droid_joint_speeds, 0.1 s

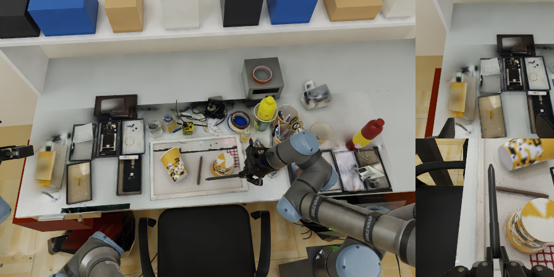R joints -45 -89 -138 -20 113 -41, 344 -153 130, -1 54 -84, 100 0 0, 11. L joints -44 -52 -110 -85 70 41, 373 508 440, 50 2 -86, 0 -100 -2, 88. Camera 5 8 1220, 41 -4 -91, -9 -100 0

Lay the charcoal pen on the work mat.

[0.00, -0.15, -0.06, 0.21, 0.00, 0.00, 1.00, 0.00, 0.00, 0.00, 0.00, 0.00, 0.00, 0.00]
